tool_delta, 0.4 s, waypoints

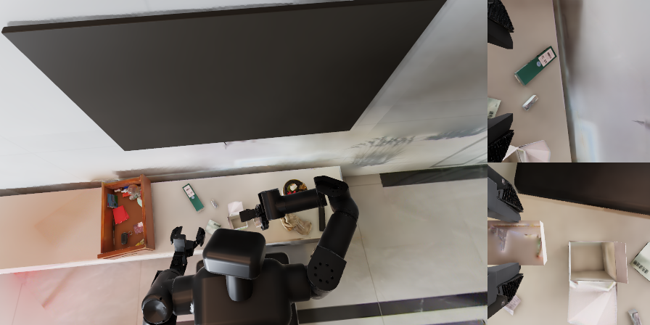R 74 1313 241, -10 99 -4, -26 1 97, 54. L -274 1226 194, 4 57 82, 100 2 -6, 82. Camera 1456, -1 92 40, 100 1 0

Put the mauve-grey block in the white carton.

R553516503499500500489
